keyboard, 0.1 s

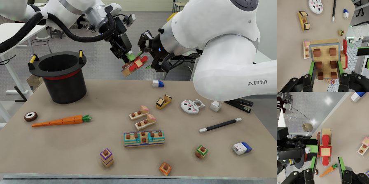R 27 251 501, -40 67 63, 59 71 -38, 46. L -31 290 572, 58 73 -37, 41 -65 -64, 46. Camera 562, 1 62 78, 100 -1 0

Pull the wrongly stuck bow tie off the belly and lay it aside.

R> a1 f1 x1 L> x40
